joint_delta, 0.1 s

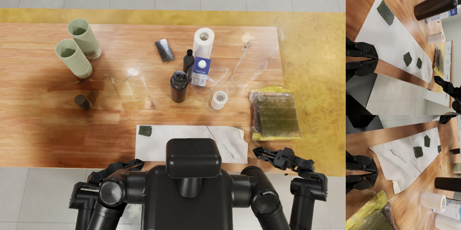R joints 50 -26 -41 -109 -10 -9 77, 191 -374 32, 38 67 -63, 87 -49 0, 0. L joints 70 18 29 -129 3 -17 -62, 114 208 41, 34 -76 -55, -92 -40 -2, 0. Camera 6 41 1210, 30 1 -95, 2 -100 -1

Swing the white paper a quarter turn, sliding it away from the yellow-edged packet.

R484501517530505479498500 L507527480535493485533500
